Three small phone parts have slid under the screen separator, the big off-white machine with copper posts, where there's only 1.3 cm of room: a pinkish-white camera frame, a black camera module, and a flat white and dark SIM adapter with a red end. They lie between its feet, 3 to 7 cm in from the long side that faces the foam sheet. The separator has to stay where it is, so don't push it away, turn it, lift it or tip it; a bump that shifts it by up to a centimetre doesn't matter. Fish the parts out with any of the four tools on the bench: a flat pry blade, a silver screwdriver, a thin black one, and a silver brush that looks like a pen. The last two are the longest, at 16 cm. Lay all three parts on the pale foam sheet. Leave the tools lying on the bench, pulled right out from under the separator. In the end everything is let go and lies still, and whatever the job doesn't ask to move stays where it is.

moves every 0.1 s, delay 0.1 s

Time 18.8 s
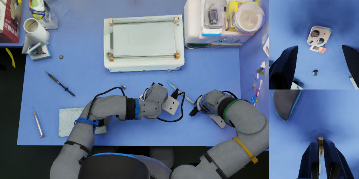C580 R554711269500600499435499424007e563627250 L509705275490599503457498410060e474654261

R502501499 L504496502
R502501499 L505495502
R502501500 L504496502
L503497501
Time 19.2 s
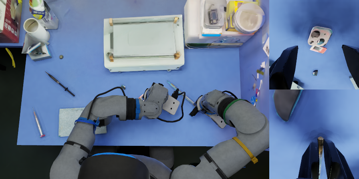C580 R554712269500600499435499424007e563627250 L509705275490599504456499410060e475654261

L502498500
L501499501
hold
hold
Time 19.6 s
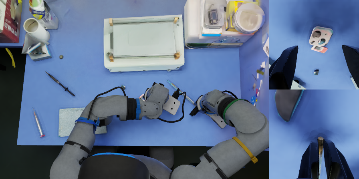C580 R555712269500600499434500425007e563627250 L510704275490599504456500410060e474654261

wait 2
R500500499500500500515 L500503500500506500495
R500500499500500500515 L499506500500513500495
R500498499500500500512 L498509499500519500493
R500497500 L496512499500521501495
R501486500 L498512498500518501495e494495504
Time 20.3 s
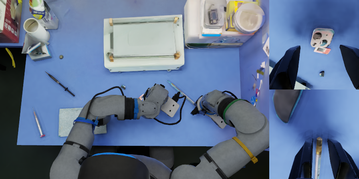C580 R555712269500600498434499425021e563626249 L509706276492599506440500420052e473654262

R501476502 L498512498500514501500e497493504
R505468498502504501512e505475484 L497513496498508501500
R508468493502507503512e508476477 L497515496498503501500
R508475490501508503511 L497511498
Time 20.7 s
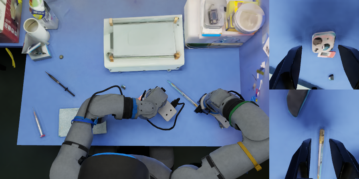C580 R557701270500600503431502428032e564621245 L510710276493599508430501428049e472653263

R505484490500506503505 L497508499
R501492495 L498504498499500500460
R500496498 L498503498499500500460
L498503498499500500465
